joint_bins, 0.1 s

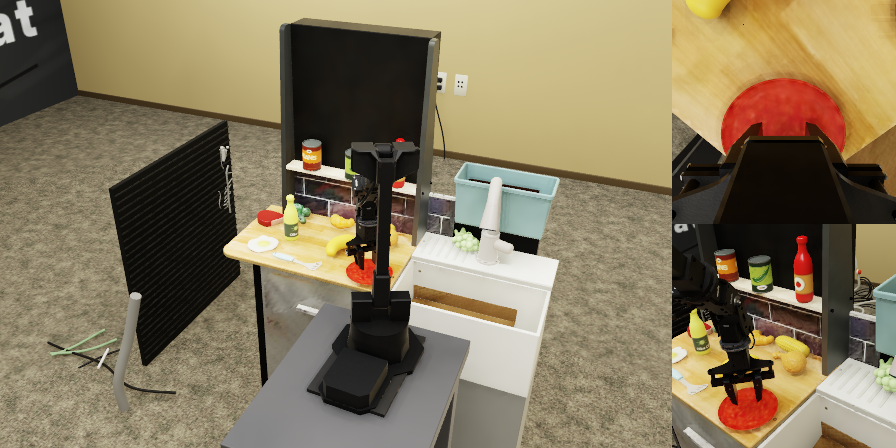R joints 28 5 37 -2 49 -18, 228 115 29, 1 0 -100, 75 -66 1, 31. Camera -847 -311 776, 79 37 -49, 42 -91 0

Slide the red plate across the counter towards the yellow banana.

128 132 129 128 123 129 140
